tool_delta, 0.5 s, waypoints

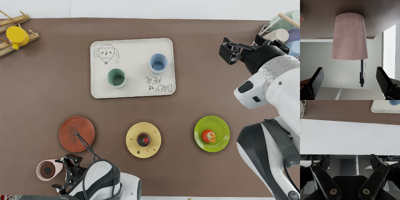R 251 505 232, -8 67 74, -100 -2 -9, 87. L -354 760 -182, -95 31 9, -9 0 -100, 87. Camera 862, 1 99 12, 100 -1 0

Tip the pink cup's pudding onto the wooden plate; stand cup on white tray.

R500500500500500500501 L534500515500500500501
